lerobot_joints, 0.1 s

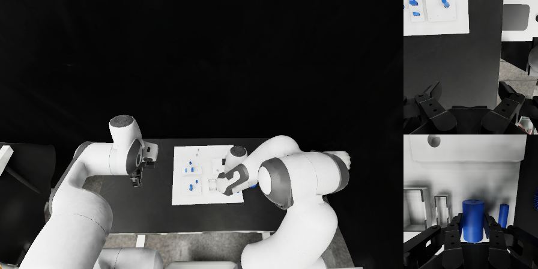R joints -7 13 16 -150 -13 162 -25, 420 -164 36, 0 -1 -100, 3 -100 1, 31. L joints 0 -40 -1 -153 0 112 45, 331 247 307, -2 1 -100, -100 1 2, 85. Camera -111 21 1093, 65 -3 -76, -2 -100 2
{"right_j1.pos": -7.3, "right_j2.pos": 12.6, "right_j3.pos": 16.2, "right_j4.pos": -150.3, "right_j5.pos": -13.0, "right_j6.pos": 162.0, "right_j7.pos": -25.4, "right_grip.pos": 36, "left_j1.pos": -0.2, "left_j2.pos": -39.9, "left_j3.pos": -0.9, "left_j4.pos": -152.5, "left_j5.pos": 0.0, "left_j6.pos": 111.9, "left_j7.pos": 44.9, "left_grip.pos": 100}

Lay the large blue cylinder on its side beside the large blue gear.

{"right_j1.pos": -7.4, "right_j2.pos": 12.1, "right_j3.pos": 16.5, "right_j4.pos": -150.1, "right_j5.pos": -12.3, "right_j6.pos": 161.4, "right_j7.pos": -25.9, "right_grip.pos": 0, "left_j1.pos": -0.2, "left_j2.pos": -39.9, "left_j3.pos": -0.9, "left_j4.pos": -152.5, "left_j5.pos": 0.0, "left_j6.pos": 111.9, "left_j7.pos": 44.9, "left_grip.pos": 100}
